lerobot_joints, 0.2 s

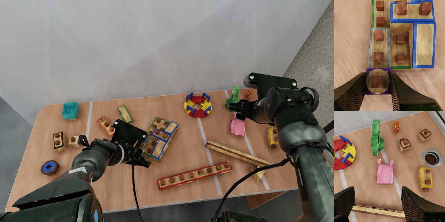R joints -19 67 -51 -4 48 3, 273 -251 198, 50 -18 -85, -34 -94 0, 59. L joints 5 82 -24 -53 23 86, 259 112 50, 42 -28 -86, -55 -84 0, 30. Camera -31 33 657, 59 -6 -80, -10 -100 0
{"right_j1.pos": -19.3, "right_j2.pos": 66.7, "right_j3.pos": -50.8, "right_j4.pos": -3.5, "right_j5.pos": 47.8, "right_j6.pos": 3.4, "right_grip.pos": 59, "left_j1.pos": 4.5, "left_j2.pos": 81.6, "left_j3.pos": -24.5, "left_j4.pos": -53.2, "left_j5.pos": 23.3, "left_j6.pos": 85.9, "left_grip.pos": 30}

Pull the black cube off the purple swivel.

{"right_j1.pos": -19.3, "right_j2.pos": 66.7, "right_j3.pos": -50.8, "right_j4.pos": -3.5, "right_j5.pos": 47.8, "right_j6.pos": 3.4, "right_grip.pos": 59, "left_j1.pos": 4.4, "left_j2.pos": 81.0, "left_j3.pos": -24.3, "left_j4.pos": -52.7, "left_j5.pos": 23.2, "left_j6.pos": 84.8, "left_grip.pos": 49}
